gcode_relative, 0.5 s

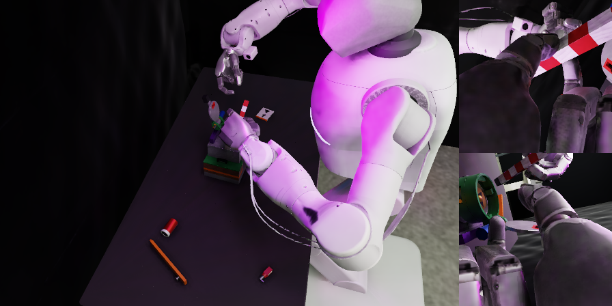R 437 -110 247, -60 78 -18, -49 -18 85, 29, tips -49 -75 200, -46 -110 199, -28 -77 98, -6 -78 91, 12 -85 82. L 385 45 253, 8 -88 -47, 98 -2 19, 12, tips -43 86 193, -43 106 193, -26 79 99, -6 81 93, 13 87 83. Camera 227 890 994, 16 -67 -72, -97 -22 0

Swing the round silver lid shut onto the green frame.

T1 G91 G1 X0.0 Y0.0 Z0.0 A0.0 B0.0 C0.0 S30.8
T2 G91 G1 X5.7 Y-15.6 Z31.5 A-7.0 B2.4 C0.8 S0.0
